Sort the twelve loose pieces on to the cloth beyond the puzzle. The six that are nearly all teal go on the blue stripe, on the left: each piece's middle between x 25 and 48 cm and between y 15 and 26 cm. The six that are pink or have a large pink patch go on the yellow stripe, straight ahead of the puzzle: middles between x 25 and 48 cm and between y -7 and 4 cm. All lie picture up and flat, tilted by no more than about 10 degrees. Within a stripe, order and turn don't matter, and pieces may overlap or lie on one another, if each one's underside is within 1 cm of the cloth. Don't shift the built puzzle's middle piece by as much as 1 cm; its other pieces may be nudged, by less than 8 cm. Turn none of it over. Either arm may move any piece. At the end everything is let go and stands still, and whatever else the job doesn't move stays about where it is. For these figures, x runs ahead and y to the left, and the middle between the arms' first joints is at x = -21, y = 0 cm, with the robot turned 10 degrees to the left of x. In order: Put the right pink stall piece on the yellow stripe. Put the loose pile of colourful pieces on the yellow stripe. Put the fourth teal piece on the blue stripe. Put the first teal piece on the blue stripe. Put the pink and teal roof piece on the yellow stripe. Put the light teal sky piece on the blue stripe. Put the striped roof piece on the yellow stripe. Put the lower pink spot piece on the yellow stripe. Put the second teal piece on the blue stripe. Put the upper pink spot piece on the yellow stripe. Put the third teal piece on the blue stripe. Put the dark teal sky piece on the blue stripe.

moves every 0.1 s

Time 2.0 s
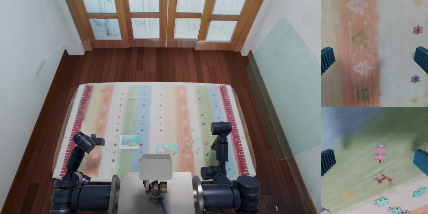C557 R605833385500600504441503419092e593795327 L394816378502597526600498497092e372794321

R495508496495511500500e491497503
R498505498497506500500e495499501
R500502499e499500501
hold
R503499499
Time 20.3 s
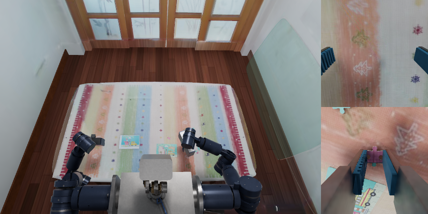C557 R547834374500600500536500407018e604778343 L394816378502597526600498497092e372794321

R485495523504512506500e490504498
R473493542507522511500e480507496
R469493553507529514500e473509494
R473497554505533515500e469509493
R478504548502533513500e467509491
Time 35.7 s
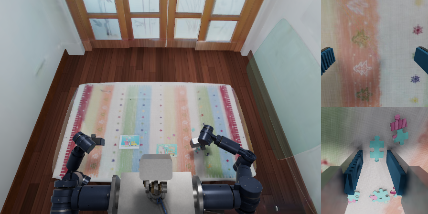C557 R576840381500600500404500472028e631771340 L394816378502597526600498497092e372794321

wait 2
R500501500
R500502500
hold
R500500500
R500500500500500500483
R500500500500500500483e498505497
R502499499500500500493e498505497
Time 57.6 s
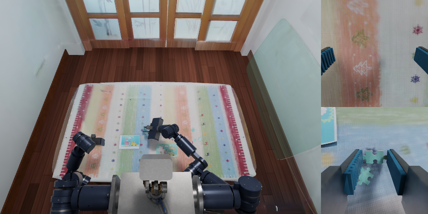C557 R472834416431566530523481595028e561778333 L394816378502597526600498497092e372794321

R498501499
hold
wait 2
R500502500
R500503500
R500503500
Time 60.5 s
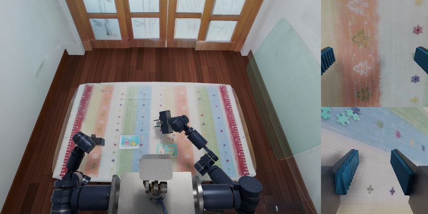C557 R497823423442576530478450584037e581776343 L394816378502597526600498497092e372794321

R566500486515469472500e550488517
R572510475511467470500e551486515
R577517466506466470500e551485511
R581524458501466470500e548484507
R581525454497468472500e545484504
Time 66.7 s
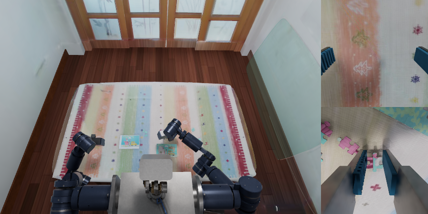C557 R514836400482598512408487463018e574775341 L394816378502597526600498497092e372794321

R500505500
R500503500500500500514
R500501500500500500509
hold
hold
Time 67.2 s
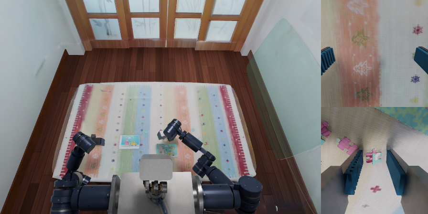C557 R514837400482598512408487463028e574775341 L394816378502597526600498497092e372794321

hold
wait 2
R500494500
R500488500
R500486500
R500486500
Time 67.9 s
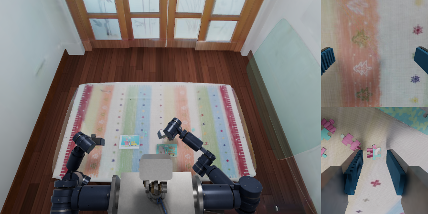C557 R514833400482598512408488463027e574774342 L394816378502597526600498497092e372794321

R500485500
R499485500
R499486500
R500486500e505492507
R500492500e505495505
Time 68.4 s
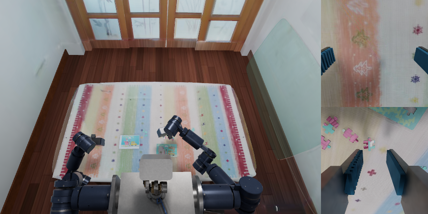C557 R513826400482598512408487463027e575771345 L394816378502597526600498497092e372794321

R501498501
hold
hold
R512503501498505500500e508503501
R544512503495515498500e526509502
R581522502492527495500e548515501
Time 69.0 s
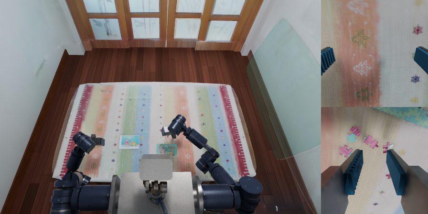C557 R521828400484598510405487473027e579772345 L394816378502597526600498497092e372794321

R605526497490534493500e562518497
R609523489491534492500e564515492
R594517484493529492500e556511489
R561510487495518494500e536505492
R524504494498507498500e514501497
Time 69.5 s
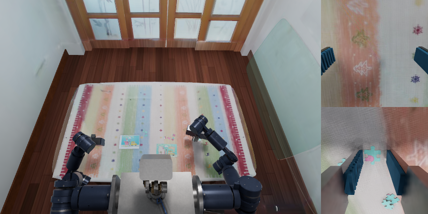C557 R570838396500600500404500528027e608779342 L394816378502597526600498497092e372794321

R504501499
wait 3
R500501500
R499502500
R499502500
R500502500500501500500
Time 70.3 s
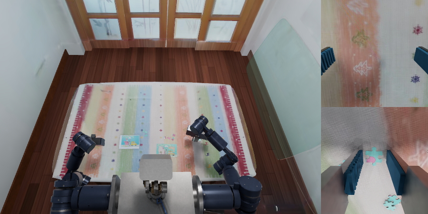C557 R570838396500600500404500529027e609779342 L394816378502597526600498497092e372794321

R500502500
hold
R500502500
R500503500
R500503500
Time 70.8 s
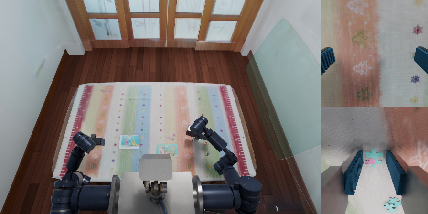C557 R570839396500600500404500529027e609780342 L394816378502597526600498497092e372794321

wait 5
R500501500
R500502500
hold
hold
R500500500500500500488
R500500500500500500488
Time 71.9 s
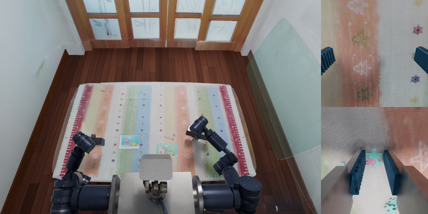C557 R570840396500600500404500529020e609780342 L394816378502597526600498497092e372794321

R500500500500500500494
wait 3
R500495500500500500506
R500490500
R500487500
R500486500
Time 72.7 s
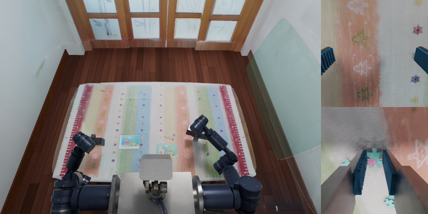C557 R570836396500600500404500529018e609779342 L394816378502597526600498497092e372794321

R500491500
R500497500
hold
hold
R493499505501499501500e494500501
R476498517504496504500e479501503
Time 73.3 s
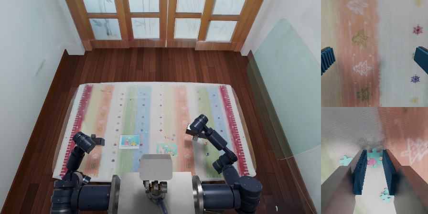C557 R568834397499600502404498527018e605778343 L394816378502597526600498497092e372794321

R456497527507492506500e462502502
R439497530508488508500e448501501
R430499525508485507500e440499497
R427503515507483506500e439497492
R431506504505482504500e444495489
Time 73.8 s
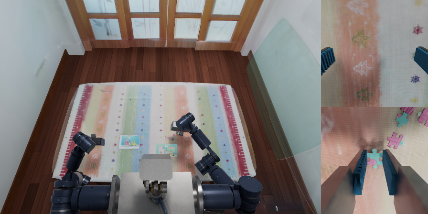C557 R535835409485598512401485500018e580778342 L394816378502597526600498497092e372794321

R443506496504485502500e455495489
R464503494502490501500e473497491
R486501497501496500500e490498497
R498500500
hold
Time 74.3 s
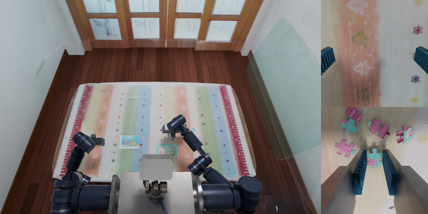C557 R522836407482598513402484488018e569777338 L394816378502597526600498497092e372794321

hold
hold
R500502500
R500504500
R500504500
R500502500
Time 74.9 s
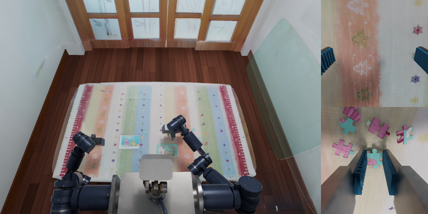C557 R522837407482597513402483488018e569777338 L394816378502597526600498497092e372794321

R500501500500500500514e506499503
R500500500500500500510e506499503
hold
hold
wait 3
R500494500
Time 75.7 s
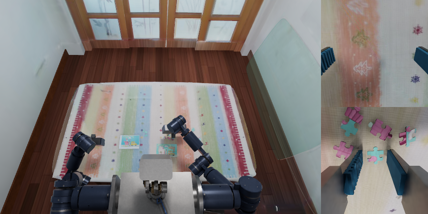C557 R522837407482598513402484488028e570777339 L394816378502597526600498497092e372794321

R500488500
R500492500
R500498500
Re504499503
Re504498503
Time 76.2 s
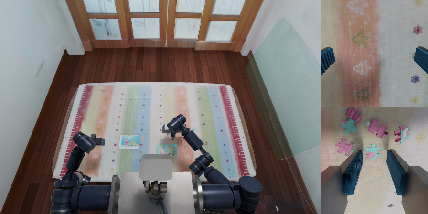C557 R522835407482598513402484488028e571776340 L394816378502597526600498497092e372794321

hold
hold
hold
hold
hold
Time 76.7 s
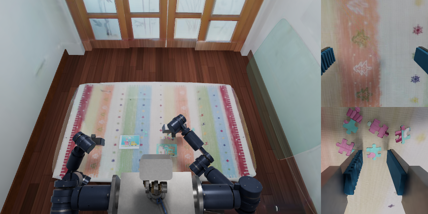C557 R522835407482598513402484488028e571776340 L394816378502597526600498497092e372794321

hold
hold
R505499501e501501500
R519498503500500498500e503504498
R539497504500500496500e505509495
R558498501499502495500e507514492
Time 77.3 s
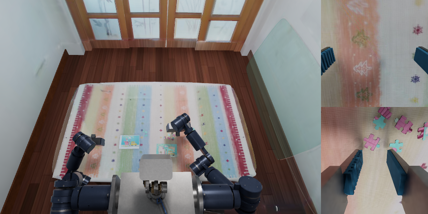C557 R534833409486598513402488488028e573778339 L394816378502597526600498497092e372794321

R573502495498505493500e508517490
R581505486495507493500e508517489
R581508476492508493500e507516489
R573510470492509494500e506514489
R556509470492508496500e504511490
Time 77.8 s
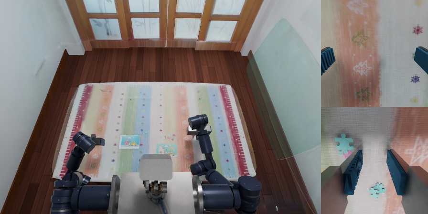C557 R571836401498600505400498499028e576786334 L394816378502597526600498497092e372794321

R534507479494505498500e502506495
R512503492e501503498
R502500498
hold
hold
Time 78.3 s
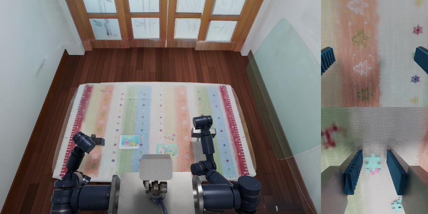C557 R579838395500600500400500504028e577788333 L394816378502597526600498497092e372794321

hold
R501501500
R501502500
R501502500
R501502501
R501502501
R500502500
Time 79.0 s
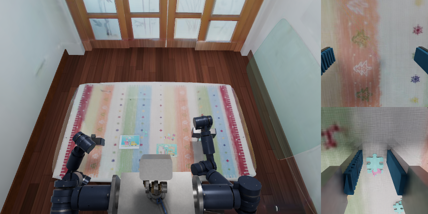C557 R580838395500600500400500504028e577788332 L394816378502597526600498497092e372794321

R500502500e508503499
R500503500e509503499
R501503500
R500502500
R500501500
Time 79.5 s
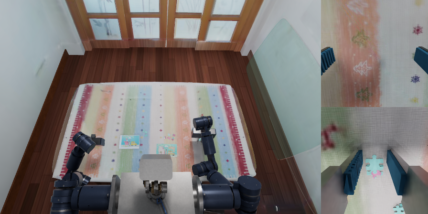C557 R580839395500600500400500504028e579789332 L394816378502597526600498497092e372794321

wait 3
R500501500
R501502500
hold
hold
R500500500500500500487
R500500500500500500487
R501500500500500500494
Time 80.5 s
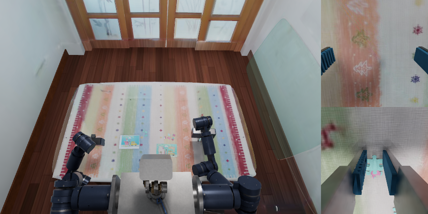C557 R580840395500600500400500503018e579789332 L394816378502597526600498497092e372794321

R501500500
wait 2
R500495500
R500490500
R500487500
R500486500
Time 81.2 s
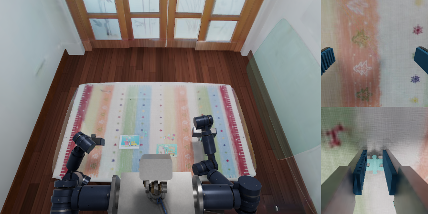C557 R580836395500600500400500504018e580788333 L394816378502597526600498497092e372794321

R500492500e505499503
R500498501e506501501
R500500500
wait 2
R497500503501499500500e499500500
R489500511504497500500e499499501
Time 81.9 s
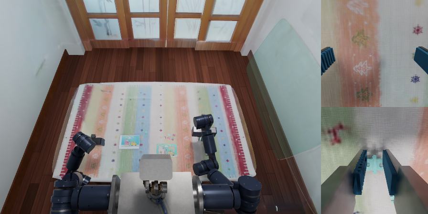C557 R579834396500600501400500503018e580787334 L394816378502597526600498497092e372794321

R476499521507493501500e498497502
R464498529509489502500e497495504
R451497533511487503500e495493505
R439496535513485504500e494492505
R430497532513484505500e493491505
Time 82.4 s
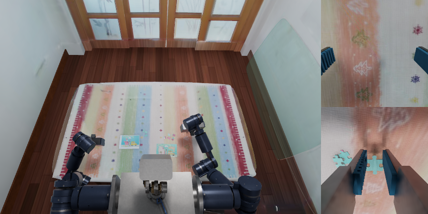C557 R554833412492598520402496480018e578784336 L394816378502597526600498497092e372794321

R423497527513484506500e492491505
R419498521512483507500e492490505
R418500513511484508500e491490505
R420501507510486509500e490490504
R425502501508487509500e490490503
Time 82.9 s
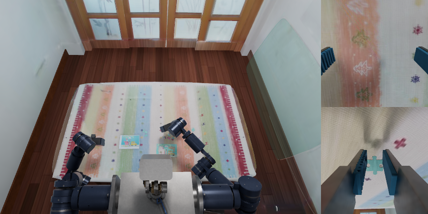C557 R512833420470589534413490452018e574779338 L394816378502597526600498497092e372794321

R433503497507489508500e490490503
R441503495506491508500e490491502
R451503495505493508500e491492502
R460503496504495506500e492493501
R470502497503496505500e492493501
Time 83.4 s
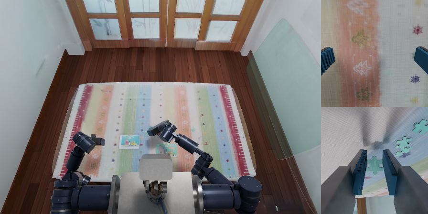C557 R485834418454580537422484439018e570775339 L394816378502597526600498497092e372794321

R478500497502497504500e495496500
R488501498e497498500
R495500499e499499500
hold
hold
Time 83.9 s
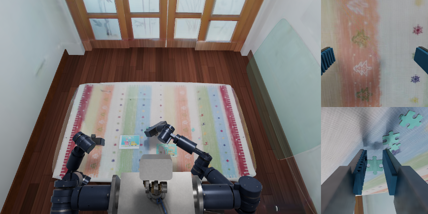C557 R480835417451579537424483437018e568774339 L394816378502597526600498497092e372794321

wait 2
R500503500
R500505500
R500503500500500501510
R500501500500500500510
hold
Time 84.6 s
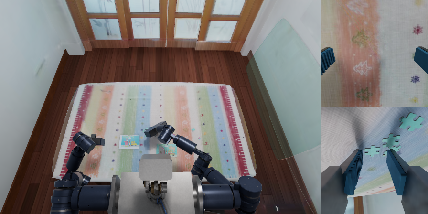C557 R480836417451579537424482438028e568774339 L394816378502597526600498497092e372794321

hold
hold
hold
R500494500
R500488500
R500486500
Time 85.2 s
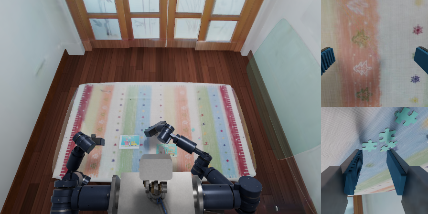C557 R479833417451579537424482437028e568773340 L394816378502597526600498497092e372794321

R500486500
R500486501e508495507
R500486501e508494508
R501492501
R501498500
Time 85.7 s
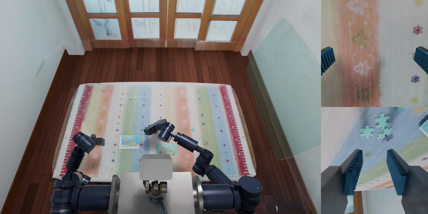C557 R479827417451579537424482437028e570771342 L394816378502597526600498497092e372794321

hold
hold
hold
R504500501e502502500
R514499504499502499500e504504499
R527499508498505496500e505505499
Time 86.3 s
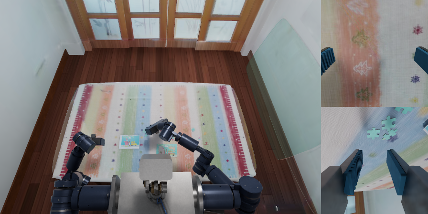C557 R484827418453580538422483439028e571772342 L394816378502597526600498497092e372794321

R542500511497507494500e507506499
R556501512495510493500e510509498
R569503511493512492500e511510498
R580505507491514491500e511511497
R589508501489517491500e511513495
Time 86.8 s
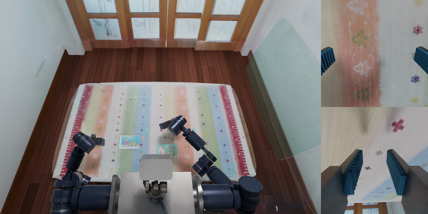C557 R519828424474590535409489459028e576777341 L394816378502597526600498497092e372794321

R594511492488519491500e511514494
R595513481486519491500e510514493
R591514471484519492500e509512493
R582514464483519494500e508511494
R569513460484517496500e506510494
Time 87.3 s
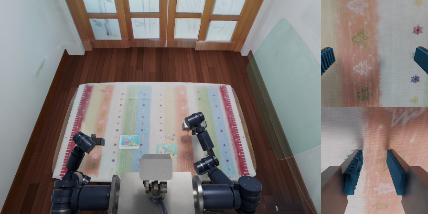C557 R566835411496599513400497495028e581783338 L394816378502597526600498497092e372794321

R554511461486514497500e505509494
R538508468489511497500e504506495
R521504481494506498500e502504497
R508501493498502500500e501501499
R502500498
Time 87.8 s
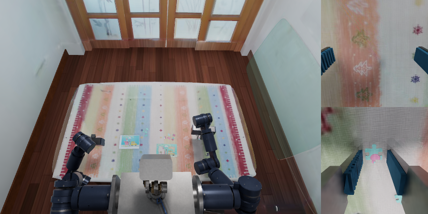C557 R579838400500600500400500508028e582786336 L394816378502597526600498497092e372794321

hold
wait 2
R500502500
R500502500
R500502500
R500503500
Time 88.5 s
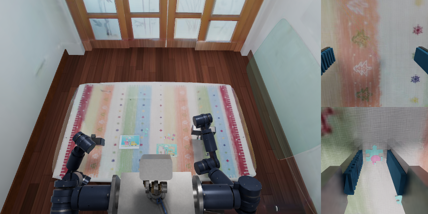C557 R580838400500600500400500509028e583786336 L394816378502597526600498497092e372794321

R501503500
hold
R500502500
R500502500
R500503500
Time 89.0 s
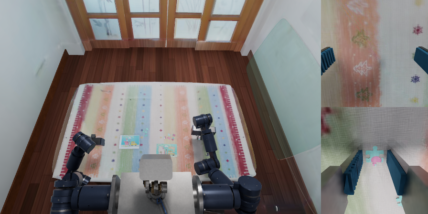C557 R580839400500600500400500509028e583787336 L394816378502597526600498497092e372794321

R500502500
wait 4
R500501500
R500502500
hold
hold
R500500500500501500487
R500500500500501500487
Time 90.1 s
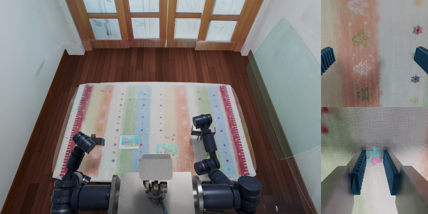C557 R579840400500600500400500508019e583787335 L394816378502597526600498497092e372794321

R502500499500501500495
hold
hold
hold
R500495500500500500507
R500489500
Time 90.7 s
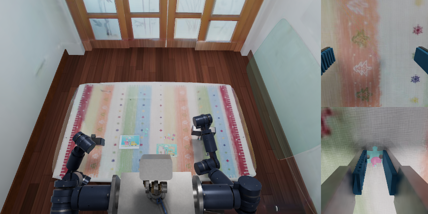C557 R580838399500600500400500509018e583787336 L394816378502597526600498497092e372794321

R500487501
R500486501
R500491500
R499498500
hold
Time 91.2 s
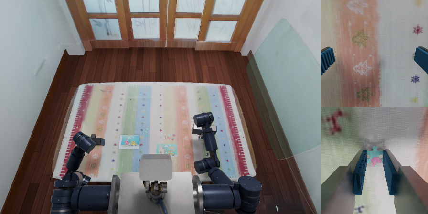C557 R581834400500600500400500509018e583785337 L394816378502597526600498497092e372794321

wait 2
R497500505502499500500e500500500
R486500518508498499500e501501498
R469501530514496500500e501504495
R450501534518493502500e501506492
R434501531519492504500e500507490
